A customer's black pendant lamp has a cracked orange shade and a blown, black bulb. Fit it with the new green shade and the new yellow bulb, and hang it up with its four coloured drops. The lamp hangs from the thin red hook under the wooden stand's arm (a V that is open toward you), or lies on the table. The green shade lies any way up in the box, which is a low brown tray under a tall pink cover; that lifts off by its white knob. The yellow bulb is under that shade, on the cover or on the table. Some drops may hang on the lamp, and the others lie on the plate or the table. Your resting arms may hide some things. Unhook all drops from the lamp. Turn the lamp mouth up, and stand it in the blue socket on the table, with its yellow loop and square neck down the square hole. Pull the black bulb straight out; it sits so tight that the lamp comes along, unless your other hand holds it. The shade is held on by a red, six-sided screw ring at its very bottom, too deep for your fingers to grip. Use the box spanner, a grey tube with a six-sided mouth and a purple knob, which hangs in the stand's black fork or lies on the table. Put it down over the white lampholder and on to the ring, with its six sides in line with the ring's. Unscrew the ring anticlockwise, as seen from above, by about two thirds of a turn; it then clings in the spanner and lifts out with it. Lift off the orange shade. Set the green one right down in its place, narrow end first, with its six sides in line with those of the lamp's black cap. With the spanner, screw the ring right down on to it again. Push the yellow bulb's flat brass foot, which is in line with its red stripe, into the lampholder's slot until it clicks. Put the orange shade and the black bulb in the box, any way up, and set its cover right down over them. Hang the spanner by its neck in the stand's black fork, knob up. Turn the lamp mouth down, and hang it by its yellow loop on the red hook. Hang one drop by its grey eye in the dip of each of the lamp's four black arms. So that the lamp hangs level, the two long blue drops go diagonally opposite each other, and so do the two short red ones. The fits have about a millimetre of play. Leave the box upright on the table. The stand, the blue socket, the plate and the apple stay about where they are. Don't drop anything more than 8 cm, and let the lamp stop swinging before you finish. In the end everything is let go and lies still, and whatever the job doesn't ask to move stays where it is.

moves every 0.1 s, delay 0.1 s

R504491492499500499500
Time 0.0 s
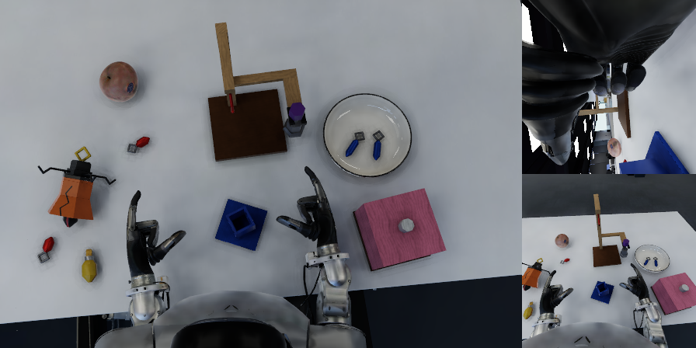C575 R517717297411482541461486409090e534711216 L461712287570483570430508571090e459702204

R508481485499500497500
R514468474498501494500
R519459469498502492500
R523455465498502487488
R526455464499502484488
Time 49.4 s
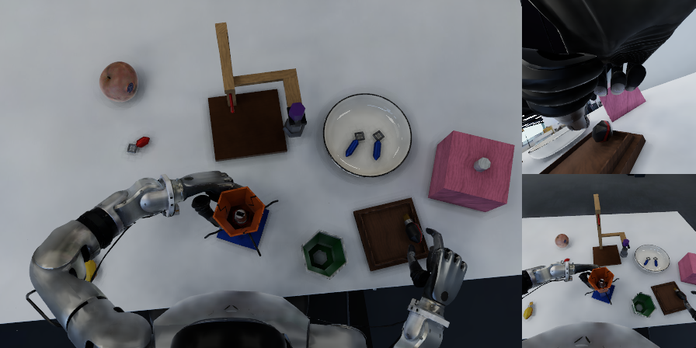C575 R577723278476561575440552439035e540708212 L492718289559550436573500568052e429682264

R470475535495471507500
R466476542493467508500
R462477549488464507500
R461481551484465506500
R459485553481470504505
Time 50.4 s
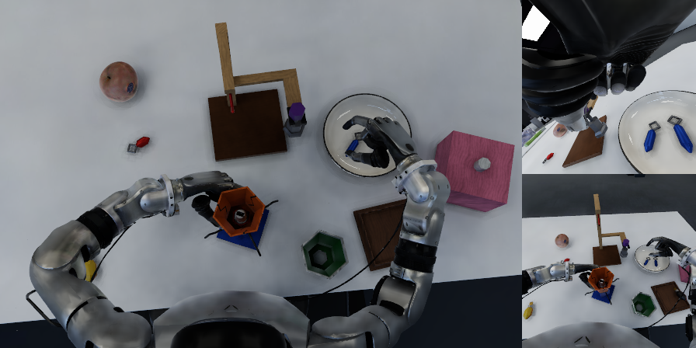C575 R541703321429570507506516401037e560698252 L492718289559550436573500568052e429682264

R470504531489495498500
R473501529492496498500
R479501522495497499500
R483499518497498499500
R492497511
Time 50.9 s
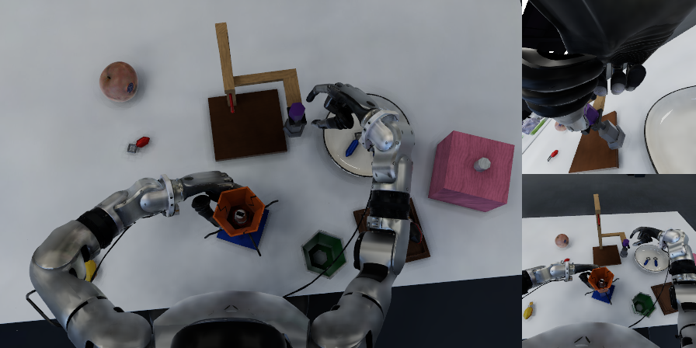C575 R528704334430571490514501401037e552690269 L492718289559550436573500568052e429682264

R497495507
R500493504
R499491504
R498490503503500500500
R498490503503500500500
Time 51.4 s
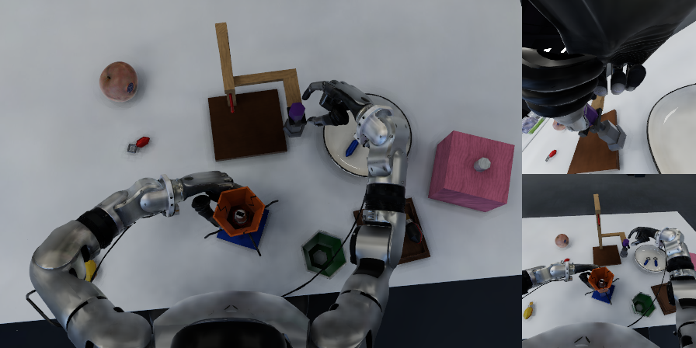C575 R526706335430571489515499401037e550689271 L492718289559550436573500568052e429682264

R499492503
R500495502
R500498501
hold
hold
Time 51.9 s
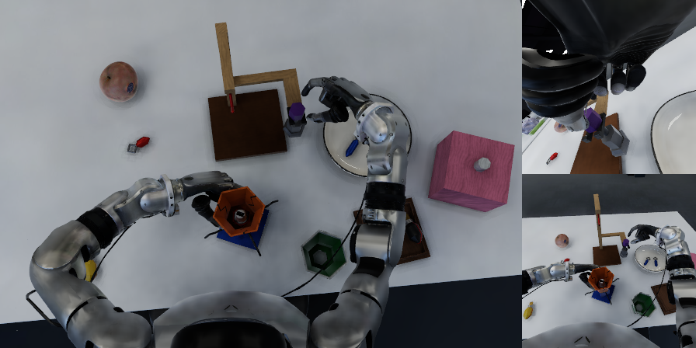C575 R526703336430571490515501401037e550689271 L492718289559550436573500568052e429682264

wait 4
R494507500
R488513501499501501500
R486514500
R488513499
R493508499
R497504499
